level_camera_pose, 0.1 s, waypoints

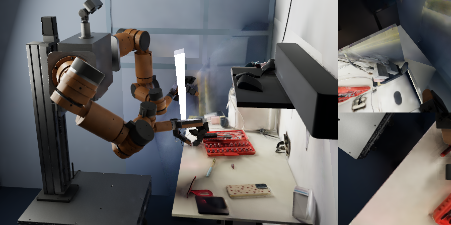R 130 844 1846, 10 99 -4, -98 11 15, 12, tips -98 -82 140, -87 -100 138, -55 -105 135, -38 -91 41, -19 -109 34. L 158 724 2338, 93 36 -12, 1 30 96, 151, tips -94 46 167, -183 207 116, -159 231 111, -37 91 43, -19 109 34. Camera 857, 0 34 94, 100 0 0
R532711712510599496402511515012t500500500i500500500m500500500r500500500l500500500 L540681835593536488501530596151t500500500i500500500m500500500r500500500l500500500

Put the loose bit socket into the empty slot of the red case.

R533708712510599496402510515011t501501501r500500501 Lr500500499
